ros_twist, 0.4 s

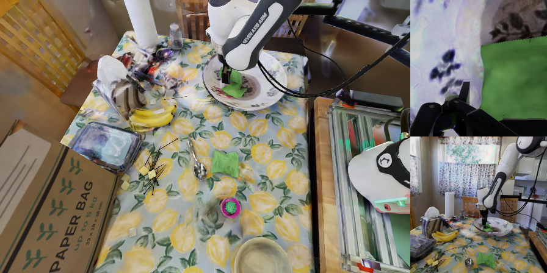R 458 -386 34, -14 -22 -97, 2 97 -23, 88. Camera 441 230 638, 9 -44 -89, -98 -20 1

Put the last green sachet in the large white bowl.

twist: {linear: {x: 0.016, y: 0.115, z: 0.085}, angular: {x: 0.03, y: -0.03, z: 0.00}}
gripper: {position: 0.088}
